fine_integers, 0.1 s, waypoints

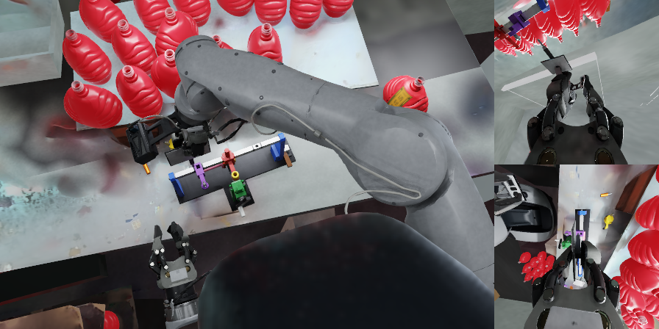R 476 79 273, -8 27 -96, 99 12 -5, 14. L 334 162 235, 99 1 14, -5 94 34, 20. Camera 163 35 1042, 31 -8 -95, -26 -97 0
47574,7901,27336,-19266,-21468,-2169,1363,33361,16207,23496,2494,14177,2951,2019

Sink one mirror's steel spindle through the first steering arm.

47949,7826,27103,-19312,-21420,-2072,0,33318,16232,23421,2550,14153,2934,2082
